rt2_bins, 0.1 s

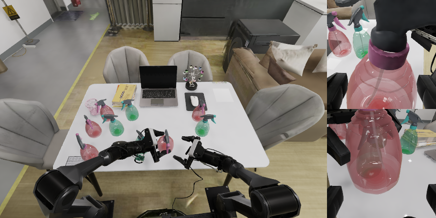R 231 -100 167, 51 81 -28, 86 -48 18, 89. L 248 -24 198, 31 -88 -35, -95 -26 -18, 76. Camera -115 0 864, 66 -3 -75, -5 -100 0

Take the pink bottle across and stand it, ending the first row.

0 128 129 129 128 128 130 0 129 127 128 129 128 128 120
